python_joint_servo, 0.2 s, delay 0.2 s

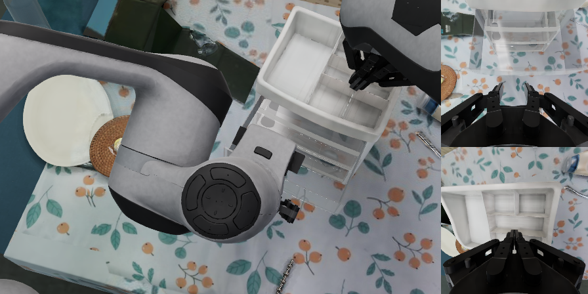R joints 18 10 -4 -116 16 129 -32, 579 -74 246, 4 22 -98, -17 -96 -22, 1. L joints 80 40 -106 -157 86 137 -129, 375 28 167, 40 -7 -91, -17 -99 0, 41. Camera 111 6 862, 42 14 -90, 31 -95 0
right.servo_j([0.309, 0.173, -0.073, -2.017, 0.278, 2.255, -0.551])
right.gripper.move(0.001)
left.servo_j([1.401, 0.707, -1.843, -2.747, 1.497, 2.388, -2.245])
left.gripper.move(0.041)

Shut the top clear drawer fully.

right.servo_j([0.305, 0.172, -0.072, -2.050, 0.289, 2.282, -0.582])
right.gripper.move(0.000)
left.servo_j([1.399, 0.697, -1.844, -2.747, 1.491, 2.394, -2.247])
left.gripper.move(0.042)
